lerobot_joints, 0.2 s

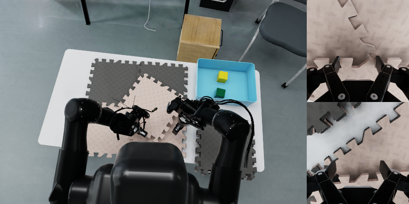R joints 104 -10 -48 78 -63 38 9, 358 -145 85, 3 1 -100, -83 56 -2, 85. L joints -104 3 43 -94 19 -11 27, 317 83 57, 15 -7 -99, 46 89 1, 72. Camera 31 -15 1219, 36 2 -93, 11 -99 2
{"right_j1.pos": 104.1, "right_j2.pos": -9.7, "right_j3.pos": -47.6, "right_j4.pos": 78.0, "right_j5.pos": -62.5, "right_j6.pos": 37.7, "right_j7.pos": 8.5, "right_grip.pos": 96, "left_j1.pos": -104.2, "left_j2.pos": 2.6, "left_j3.pos": 43.5, "left_j4.pos": -93.6, "left_j5.pos": 18.9, "left_j6.pos": -10.7, "left_j7.pos": 26.6, "left_grip.pos": 82}

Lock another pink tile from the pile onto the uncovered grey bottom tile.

{"right_j1.pos": 105.4, "right_j2.pos": -19.5, "right_j3.pos": -49.6, "right_j4.pos": 93.1, "right_j5.pos": -55.9, "right_j6.pos": 30.6, "right_j7.pos": -4.3, "right_grip.pos": 96, "left_j1.pos": -102.2, "left_j2.pos": 7.4, "left_j3.pos": 45.1, "left_j4.pos": -89.3, "left_j5.pos": 18.8, "left_j6.pos": -13.5, "left_j7.pos": 25.1, "left_grip.pos": 68}
